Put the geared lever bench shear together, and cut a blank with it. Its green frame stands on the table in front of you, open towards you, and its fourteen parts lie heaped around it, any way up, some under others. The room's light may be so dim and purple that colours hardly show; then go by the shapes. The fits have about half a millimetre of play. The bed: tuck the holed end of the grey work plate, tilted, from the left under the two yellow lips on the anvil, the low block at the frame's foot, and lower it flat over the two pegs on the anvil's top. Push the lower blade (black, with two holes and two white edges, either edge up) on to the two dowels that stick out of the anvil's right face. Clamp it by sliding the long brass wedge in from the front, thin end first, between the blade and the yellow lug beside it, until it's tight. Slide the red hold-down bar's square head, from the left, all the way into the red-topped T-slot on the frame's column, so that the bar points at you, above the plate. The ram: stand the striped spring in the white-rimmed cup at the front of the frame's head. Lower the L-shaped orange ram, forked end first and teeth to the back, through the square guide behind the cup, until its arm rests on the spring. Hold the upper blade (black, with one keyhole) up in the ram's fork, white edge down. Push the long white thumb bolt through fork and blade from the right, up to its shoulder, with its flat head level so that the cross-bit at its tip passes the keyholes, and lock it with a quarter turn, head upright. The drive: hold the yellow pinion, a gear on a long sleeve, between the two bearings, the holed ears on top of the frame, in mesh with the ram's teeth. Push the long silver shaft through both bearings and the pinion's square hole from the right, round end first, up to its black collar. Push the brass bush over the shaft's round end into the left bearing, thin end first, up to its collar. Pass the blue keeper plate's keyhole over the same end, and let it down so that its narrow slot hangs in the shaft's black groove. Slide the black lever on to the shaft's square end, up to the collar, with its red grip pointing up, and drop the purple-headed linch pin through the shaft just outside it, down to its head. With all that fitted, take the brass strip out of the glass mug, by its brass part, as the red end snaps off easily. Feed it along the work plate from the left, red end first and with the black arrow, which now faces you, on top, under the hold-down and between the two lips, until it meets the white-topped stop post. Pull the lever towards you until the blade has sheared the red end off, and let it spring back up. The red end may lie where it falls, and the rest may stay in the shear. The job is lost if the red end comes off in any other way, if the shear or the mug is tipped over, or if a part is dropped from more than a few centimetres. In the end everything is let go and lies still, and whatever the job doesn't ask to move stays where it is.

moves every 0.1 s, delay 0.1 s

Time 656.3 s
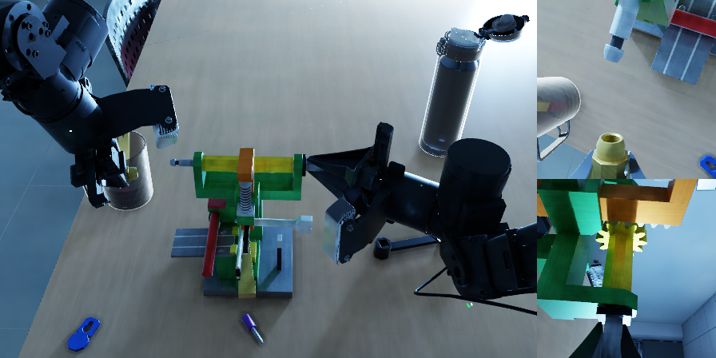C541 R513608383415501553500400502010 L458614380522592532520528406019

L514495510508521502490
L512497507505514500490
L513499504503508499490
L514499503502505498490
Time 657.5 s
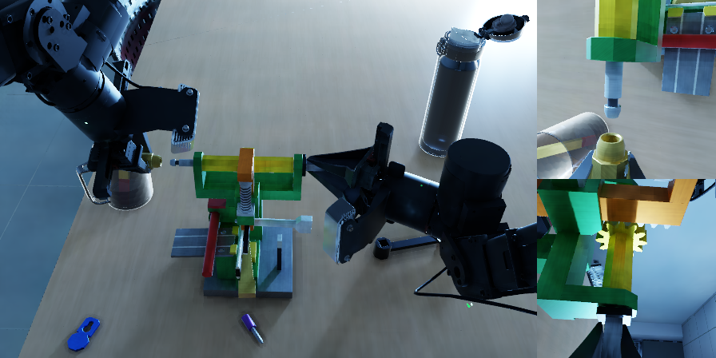C541 R513608383415501553500400502010 L465611384527590535495538408019

L504501500
L504500500
L503500500
hold
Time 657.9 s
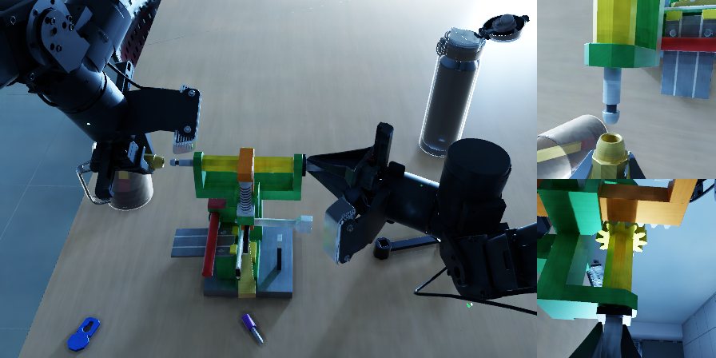C541 R513608383415501553500400502010 L466612384527590535495537407019

hold
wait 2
L501501500
L503502499
L504501499
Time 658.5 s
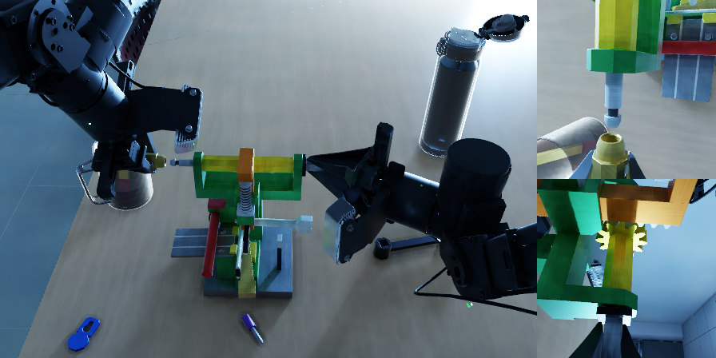C541 R513608383415501553500400502010 L466612384528589535495538408019

L503501499
L502500500
hold
L501500501
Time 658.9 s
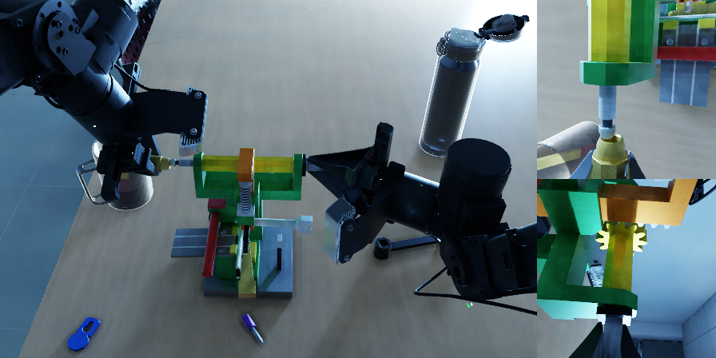C541 R513608383415501553500400502010 L468612383528589535494538408019

L501500502
L501500502
L500499502
L500498501
L500498499
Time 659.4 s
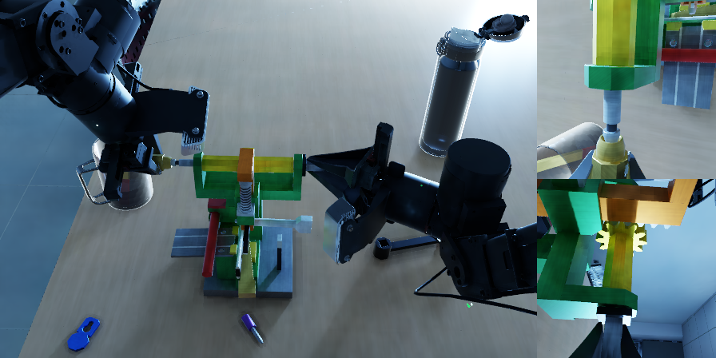C541 R513608383415501553500400502010 L468612384528589535494538408019

L501499499
L502500499
hold
hold
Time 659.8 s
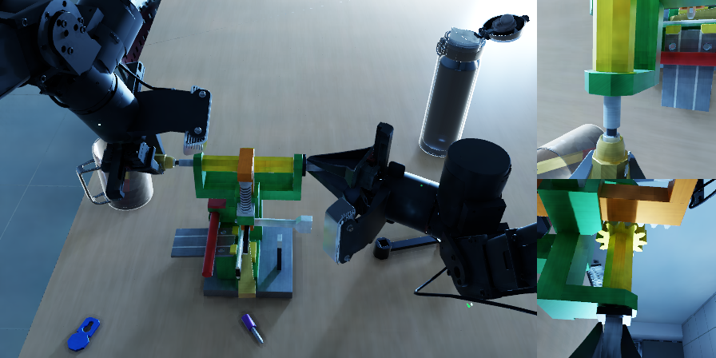C541 R513608383415501553500400502010 L469612384529589535494538408019

hold
hold
hold
hold
R499500500500499500491 L501500500
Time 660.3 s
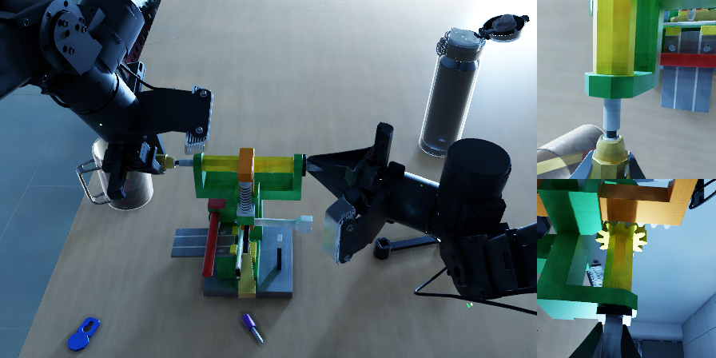C541 R513608383415501553500400502010 L469612384528589535494538408019

L505500499
R500500500 L508500499
L508500500
L507500500
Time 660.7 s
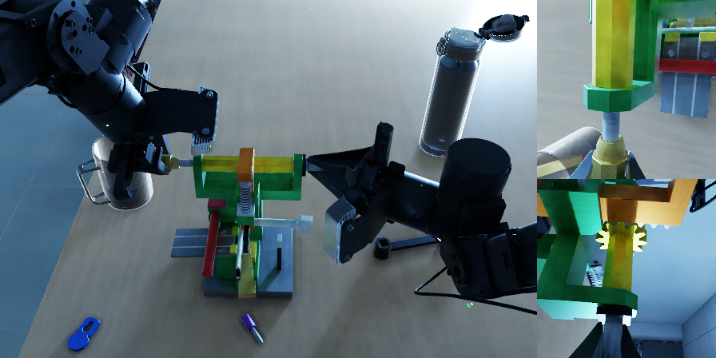C541 R513608383415501553500400501010 L471612383528589535494538408019

L507499500499499500490
L508499500
L507500500
L506499500
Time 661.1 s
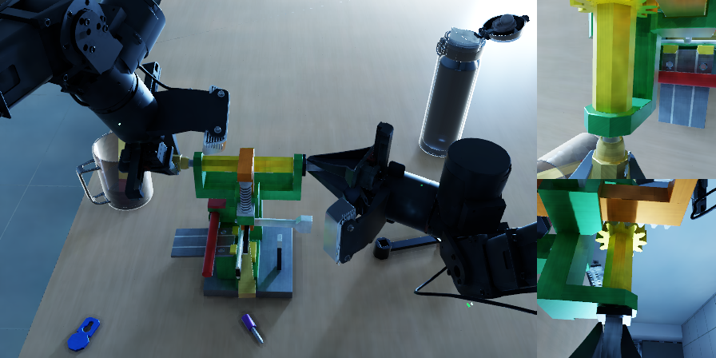C541 R513608383415501553500400501010 L474612383528590534495537407019

L507499500
L506499500
L507499500
L507499500
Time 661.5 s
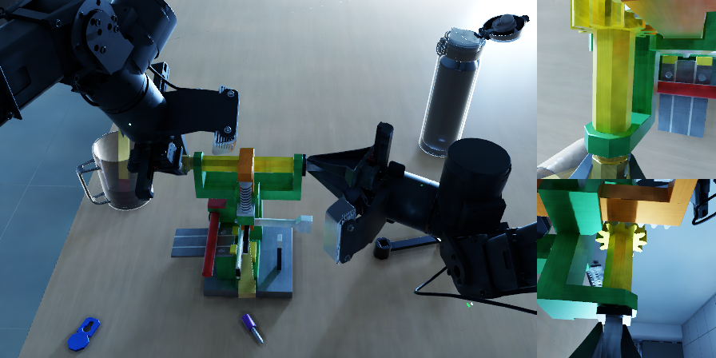C541 R513608383415501553500400501010 L476612383527590534495537407019

L507499500501500499490
L507499500
L507499500
L507499500501502498490
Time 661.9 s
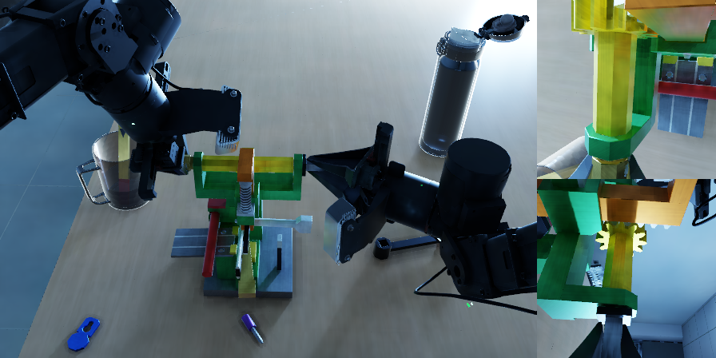C541 R513608383415501553500400502010 L476612383526590535496537407019

L507499500501502498490
L507499500501502498490
L507499500
L507499500501502498490
L506499500500502498490
L504498500501502497490
L502498499501503495490
L504497499500502495490
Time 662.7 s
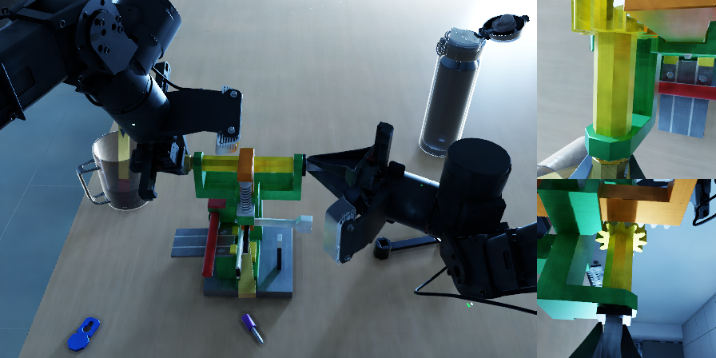C541 R513608383415501553500400502010 L477612383527590535496538407019

L503498499
L503498499
L504497499500501499490
L504497499
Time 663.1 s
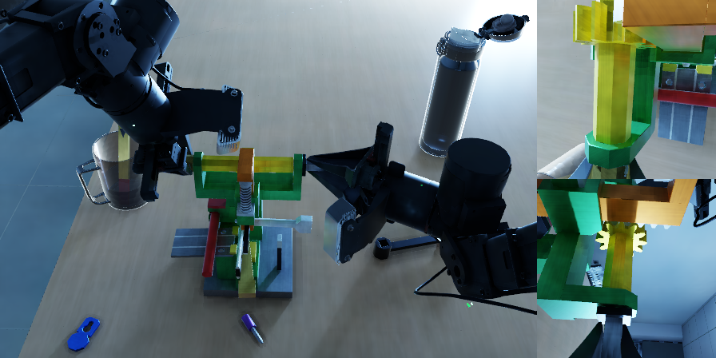C541 R513608383415501553500400502010 L477612383529589535496538407019

L504497499
L504497499
L504497499
L504497499
L504497499
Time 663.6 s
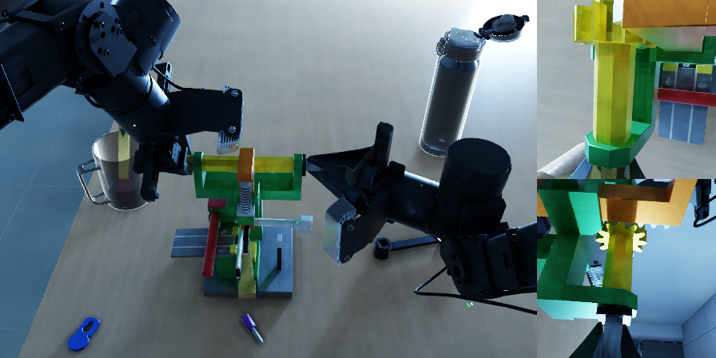C541 R513608383415501553500400502010 L477612383529589535495538407019

L504498499
L504498499
L504498499
L504498499
L503498499
L500500499500501500490
L496502500499500501490
L496501500
L496501500
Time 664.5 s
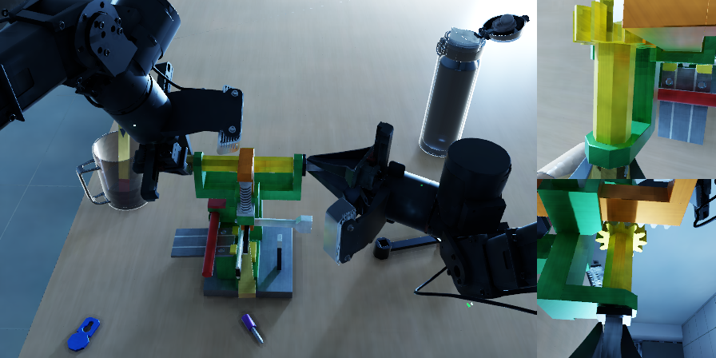C541 R513608383415501553500400502010 L477612383529589535495537407019

L496501500499499501514
L496501500499499501509
L495502500500499501507
L494504500
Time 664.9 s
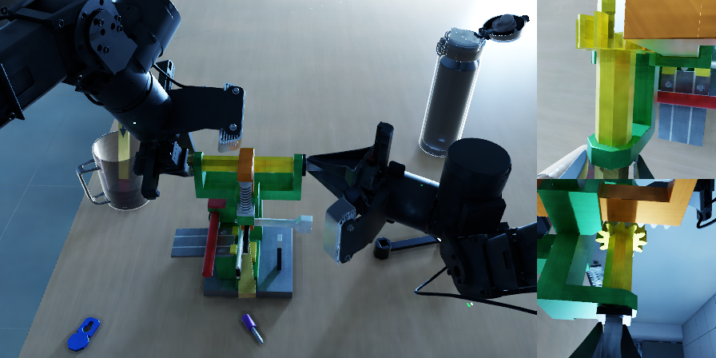C541 R513608383415501553500400502010 L478611383530589535495538408028

L494504500
L494503500499498502500
L493495498
L491488495
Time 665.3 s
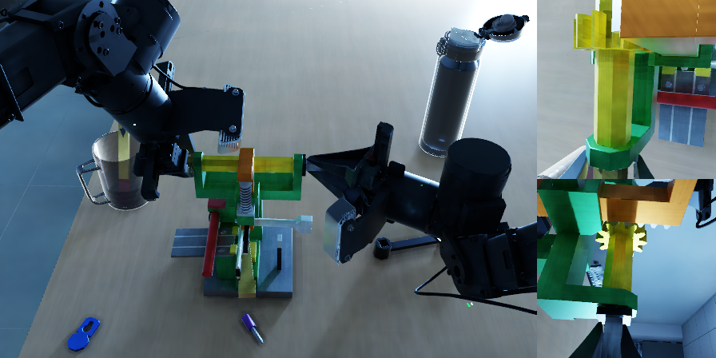C541 R513608383415501553500400502010 L478610383531589535495538408028

L486482491499498503500
L481480488498496503500
L473486485496490505500
L467495484493485506500
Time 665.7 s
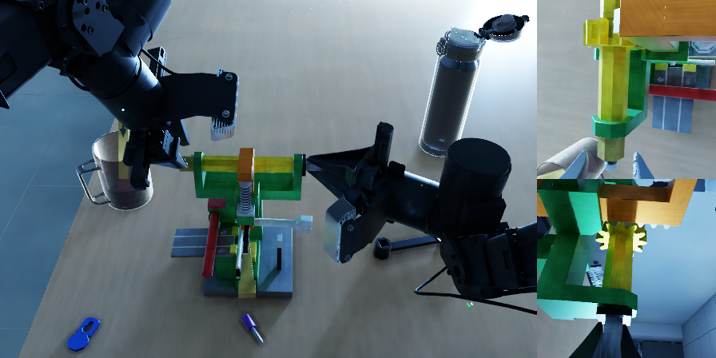C541 R513608383415501553500400502010 L476603379530589534497536407028

L463505483491481507500
L462509482490479508500
L463509482490478508511
L464510482490477508511
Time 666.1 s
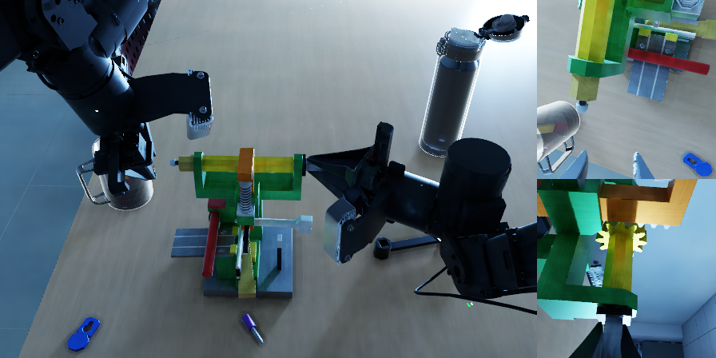C541 R513608383415501553500400502010 L466605372520594528516525405031

L466512482490477508507
L467513483491477508500
L469514483491478508500
L470515484490478508500
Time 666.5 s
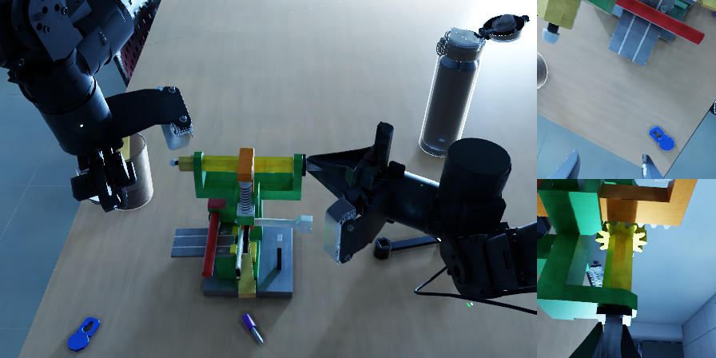C541 R513608383415501553500400502010 L459609366510597521536516408038

L472517484490478508500
L472518484490478509500
L474520484490478509500
L476521485490479509500
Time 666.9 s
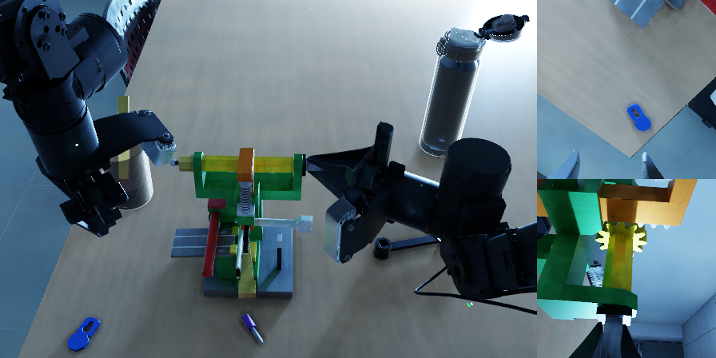C541 R513608383415501553500400502010 L452616360501600508560506420038

L478523486490479508500
L479525486490479509500
L481528487489479509500
L483528487490480509500
